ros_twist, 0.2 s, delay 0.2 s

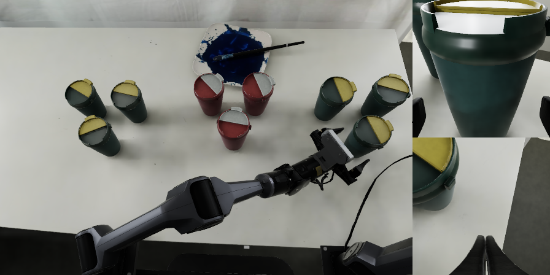R 378 -511 125, 53 3 -85, 30 -94 15, 0. L 303 -328 64, 51 -83 -23, -85 -52 0, 98. Camera -2 -13 843, 38 10 -92, 6 -99 -8

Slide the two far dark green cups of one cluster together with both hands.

right_twist: {linear: {x: 0.106, y: 0.040, z: -0.110}, angular: {x: 0.91, y: -0.35, z: -0.02}}
right_gripper: {position: 0.000}
left_twist: {linear: {x: 0.165, y: 0.159, z: -0.052}, angular: {x: 0.27, y: 0.18, z: 0.60}}
left_gripper: {position: 0.057}
